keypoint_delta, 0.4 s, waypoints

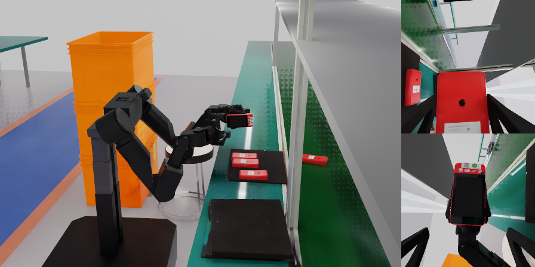R 105 617 1799, 67 -7 74, 12 99 -2, 99. L 200 608 1857, 55 -5 -84, -11 -99 -1, 60. Base. Camera 803, 0 34 94, 100 0 0

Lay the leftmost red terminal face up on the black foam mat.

R500500500500505500500495500 L497498498504540501495460500 B500500500
